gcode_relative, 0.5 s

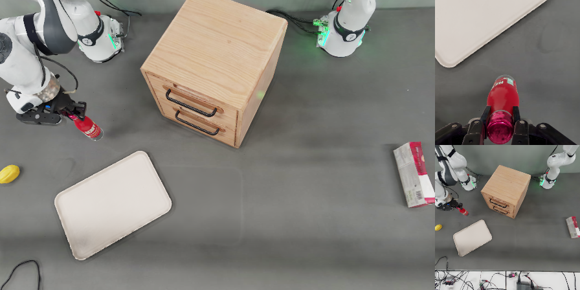R 436 62 215, 0 0 -100, -9 -100 0, 31. Camera 852 546 1055, -34 -3 -94, 2 100 -3

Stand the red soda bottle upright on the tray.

G91 G1 X72.5 Y21.2 Z-1.9 A0.0 B0.0 C0.0 S0.0
